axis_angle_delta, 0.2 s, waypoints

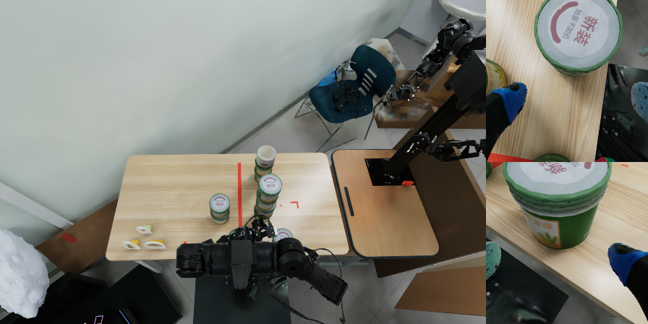R 91 -251 59, 76 50 -42, 56 -83 1, 93. L 145 -140 119, 10 -64 -76, -99 -16 0, 94. Camera -153 18 1322, 51 -3 -86, -3 -100 2

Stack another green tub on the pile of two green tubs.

right position: 0.1 -0.3 -0.3; rotation: -0.05 -0.41 -0.91 0.4; gripper: 9.5
left position: 0.0 -0.1 -0.2; rotation: 0.87 -0.42 -0.24 0.4; gripper: 9.5
